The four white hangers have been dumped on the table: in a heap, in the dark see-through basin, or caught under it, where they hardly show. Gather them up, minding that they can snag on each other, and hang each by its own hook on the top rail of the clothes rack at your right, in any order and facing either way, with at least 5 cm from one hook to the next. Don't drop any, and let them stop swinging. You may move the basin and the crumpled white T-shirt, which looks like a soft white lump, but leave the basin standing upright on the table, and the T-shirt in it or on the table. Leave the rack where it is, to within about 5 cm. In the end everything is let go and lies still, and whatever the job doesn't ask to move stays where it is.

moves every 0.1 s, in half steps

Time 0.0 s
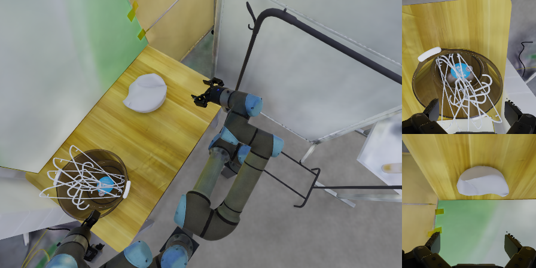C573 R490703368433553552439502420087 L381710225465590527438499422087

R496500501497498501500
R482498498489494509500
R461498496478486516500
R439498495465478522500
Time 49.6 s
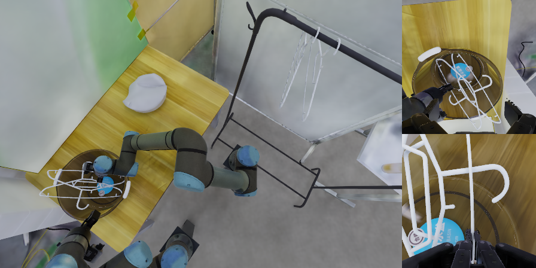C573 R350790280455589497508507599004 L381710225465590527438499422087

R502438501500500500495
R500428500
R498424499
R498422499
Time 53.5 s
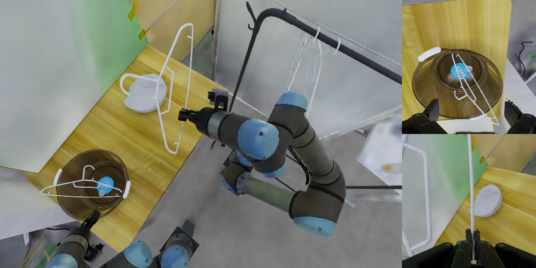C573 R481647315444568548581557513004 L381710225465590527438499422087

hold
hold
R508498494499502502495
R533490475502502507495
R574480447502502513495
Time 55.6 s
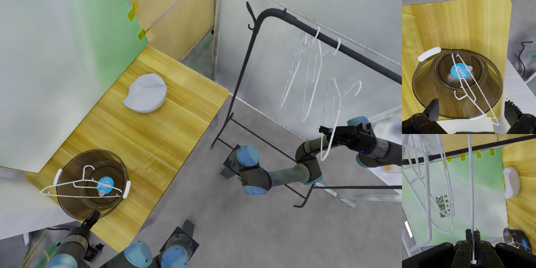C573 R613684312406502535494598479004 L381710225465590527438499422087

R514522515496500507495
R503506505
hold
hold
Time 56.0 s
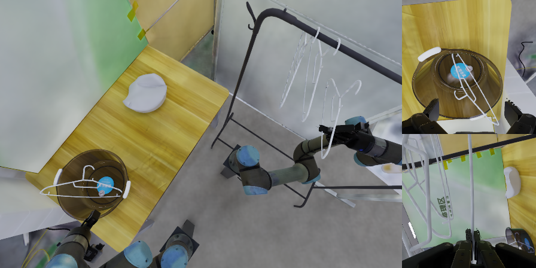C573 R614686313407501536492597478004 L381710225465590527438499422087

hold
R515504537507498498495
R540516623521498492495
R554526701533496488495
R540526692531498489495
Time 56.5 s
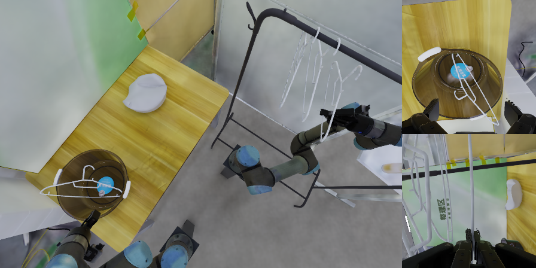C573 R620689337406501534497600491004 L381710225465590527438499422087

R516514604516498495495
R503506528
hold
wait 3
R492458510
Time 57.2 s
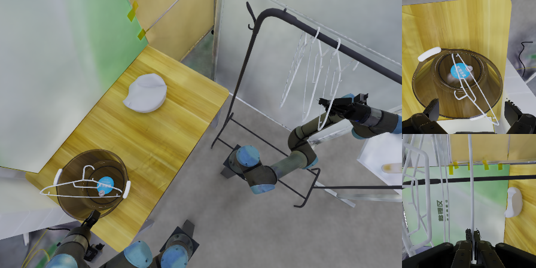C573 R622689345406500534499600496004 L381710225465590527438499422087

R484418522
R477384530503500499495
R477386530
R482422509
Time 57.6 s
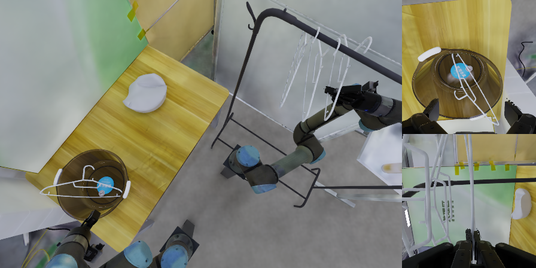C573 R618671350406500534499600497004 L381710225465590527438499422087

R485460489
R488488471
R487486468
R487486468
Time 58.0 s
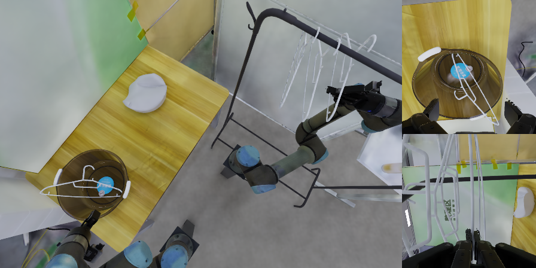C573 R617667346406500534499600497004 L381710225465590527438499422087

R487486470
R487486470
R489488475
R490502478
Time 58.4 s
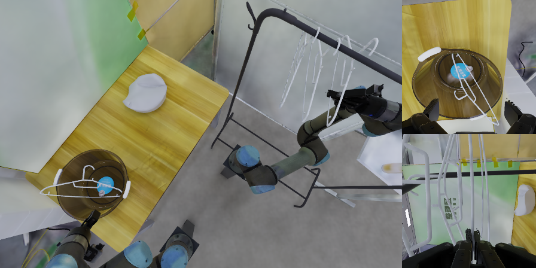C573 R615666341406500534499600497004 L381710225465590527438499422087

R490516480
R490524478
R493520483
R496522488
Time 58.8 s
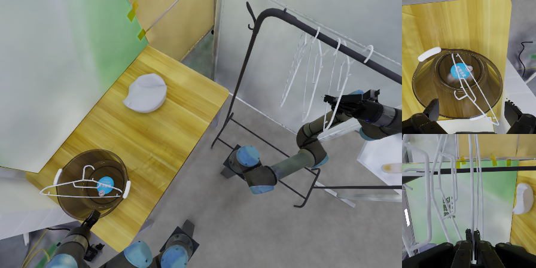C573 R613669338406500534499600497004 L381710225465590527438499422087

R496526492
R499522496
R499516497
R501508498500500500523
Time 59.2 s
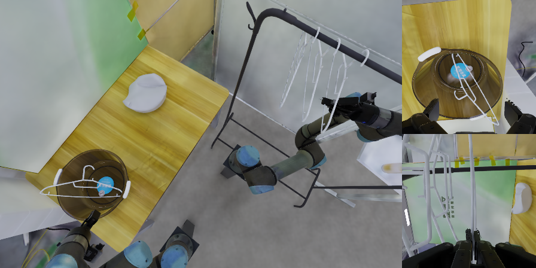C573 R613673337406500534499600497004 L381710225465590527438499422087

R499504497500500500523
R501500498500500500523
R500500500500500500511
R510500495
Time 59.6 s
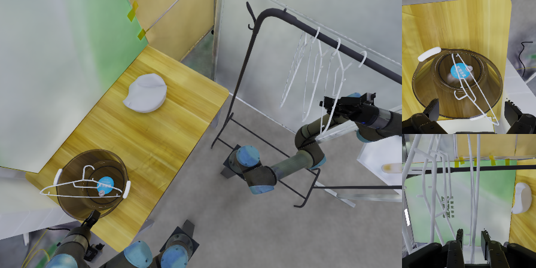C573 R613673337406500534499600497027 L381710225465590527438499422087

R521500492
R528500490
R524500491
R520498490
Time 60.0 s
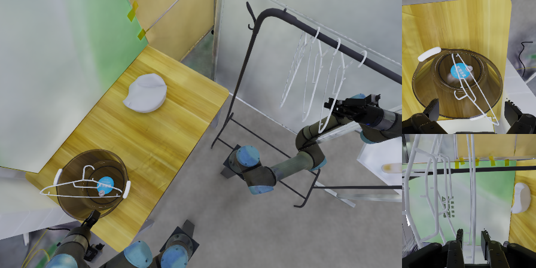C573 R618674335406500534499600497027 L381710225465590527438499422087

R520498492
R515498492
R519478475
R522458452
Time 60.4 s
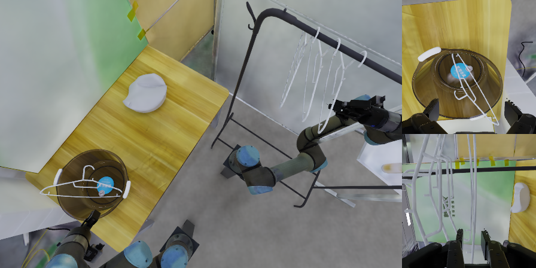C573 R622672332406500534499600497027 L381710225465590527438499422087

R515462461
R504484482
hold
hold
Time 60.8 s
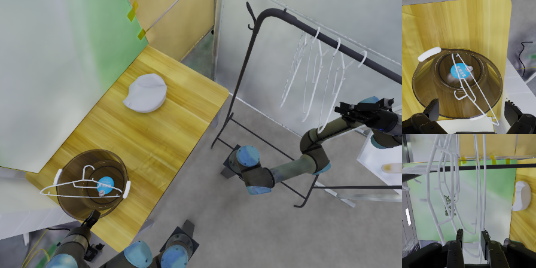C573 R623668329406500534499600497027 L381710225465590527438499422087

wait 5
R495492490503500497500
R480468460509500492500
R454436415520500483500
R419404374529502476500
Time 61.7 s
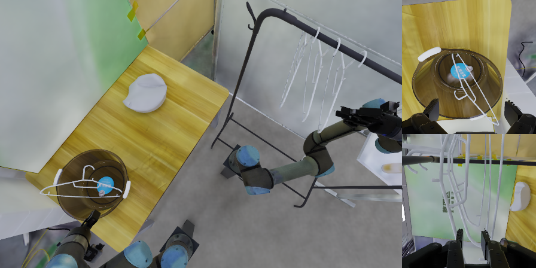C573 R618661319406504534506600505027 L381710225465590527438499422087

R377384348538502468500
R332374333542500461500
R284372336544498456500
R240378356541496452500
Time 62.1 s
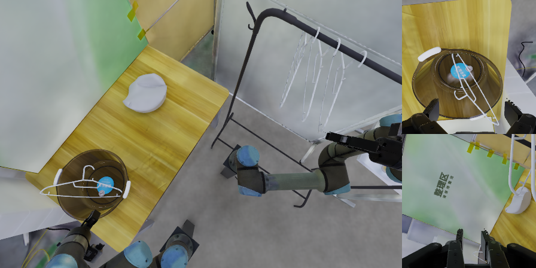C573 R585638290409518537530590530027 L381710225465590527438499422087

R323426419525496470500
R304436444523494470500
R261440464525492464500
R286448472521494469500
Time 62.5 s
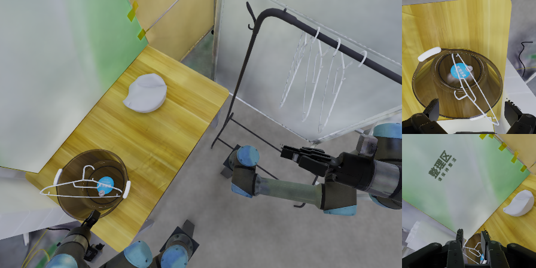C573 R543626279413533537548575545027 L381710225465590527438499422087

R288466506518492472500
R265474536518490472500
R291480539515492473500
R314492561509492478500
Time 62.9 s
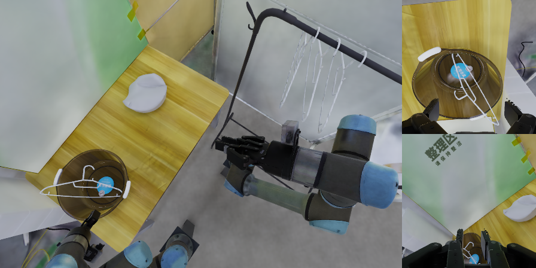C573 R506622284418543536557562555027 L381710225465590527438499422087

R314500584509490478500
R267510626509488473500
R320516620506488481500
R373514604504492489500
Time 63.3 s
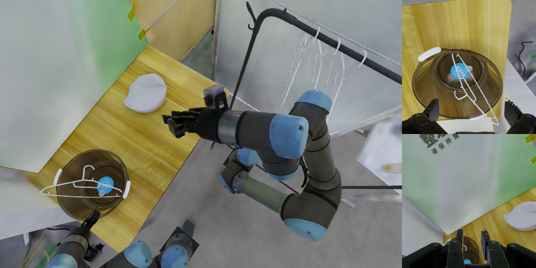C573 R470624304422553533561551561027 L381710225465590527438499422087

R424510564502494492500
R470502528
R494496504
R502496501
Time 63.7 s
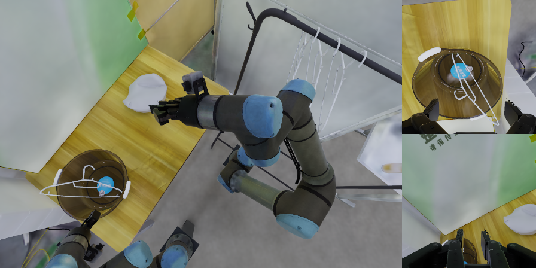C573 R464625310423555532561549562027 L381710225465590527438499422087

hold
hold
R501498496
hold
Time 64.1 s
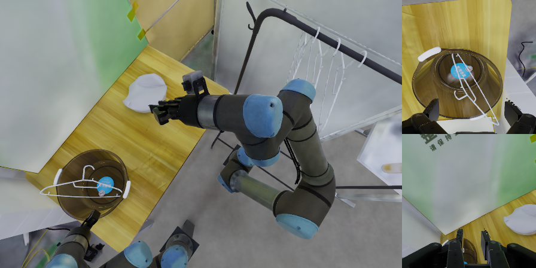C573 R464625310423555532561549563027 L381710225465590527438499422087

hold
hold
R492504506
R463516517499496496500
R422536533499492491500
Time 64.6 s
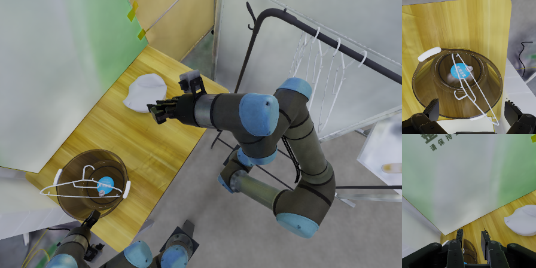C573 R460626312423556531561548563027 L381710225465590527438499422087

R376564545497486484500
R340594546495484482500
R306628539495480477500
R281664519498476474500
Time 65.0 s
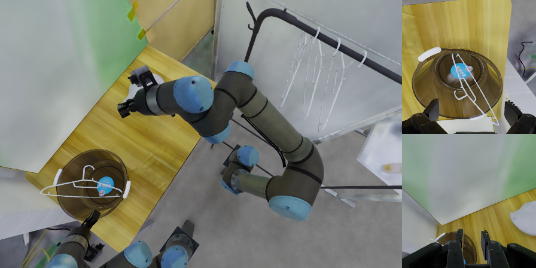C573 R430644319428566521559543569027 L381710225465590527438499422087

R267700493499472472500
R349640486500482481500
R353662466500482481500
R339704439502478475500
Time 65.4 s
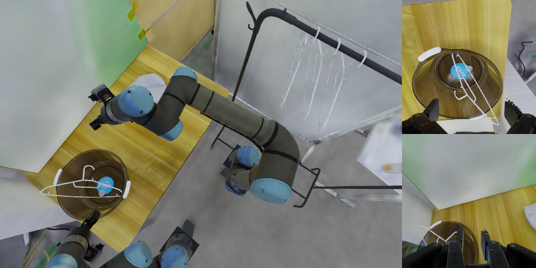C573 R403668318434573514555536575027 L381710225465590527438499422087

R357682442501480479500
R378694424502480480500
R379726399505478478500
R398704407504480480500
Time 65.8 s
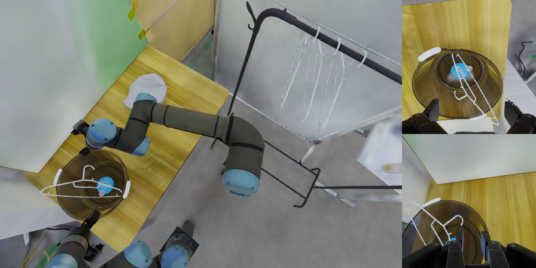C573 R375709303444583505548527583027 L381710225465590527438499422087

R423700401506480481500
R437722385506478481500
R448698396506482483500
R470678406505484485500
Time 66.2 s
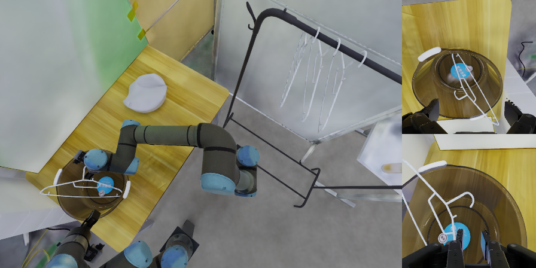C573 R362749282454589502539518590027 L381710225465590527438499422087

R482678401507484485500
R487718378508480482500
R500664410506484487500
R504602444503490490500
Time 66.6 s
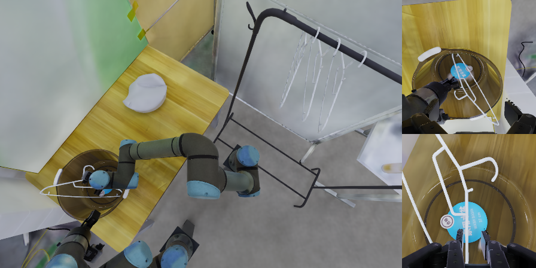C573 R360781265463593501531512594027 L381710225465590527438499422087

R504546476501496496500
R502512494
hold
hold
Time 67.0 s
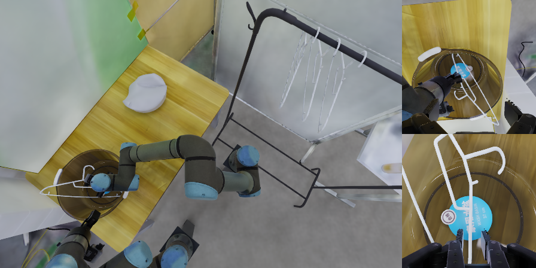C573 R361785263464593501530511595027 L381710225465590527438499422087

hold
R484530499
R458586499
R449612500
R468576500
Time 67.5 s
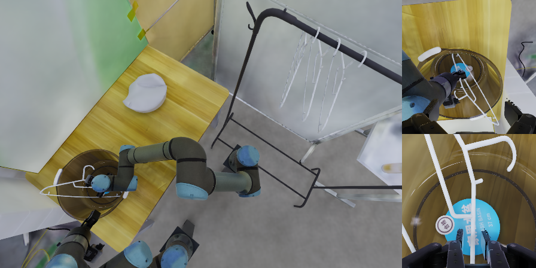C573 R355798263464593501530511595027 L381710225465590527438499422087

R489526501
hold
hold
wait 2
R500500500499500497472
